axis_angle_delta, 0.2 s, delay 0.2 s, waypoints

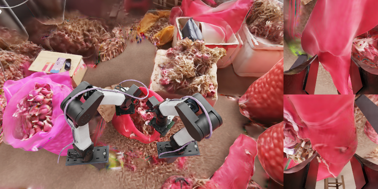R 109 -139 287, -1 -6 -100, -71 -70 5, 58. L 241 42 293, 35 12 -93, 9 -99 -9, 54. Camera -185 -41 1190, 52 -3 -85, -7 -100 -1

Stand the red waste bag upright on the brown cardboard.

right position: 0.3 -0.7 -0.1; rotation: -0.62 -0.16 -0.76 2.4; gripper: 1.7
left position: 0.1 -0.4 0.6; rotation: -0.47 -0.08 -0.88 0.8; gripper: 1.5
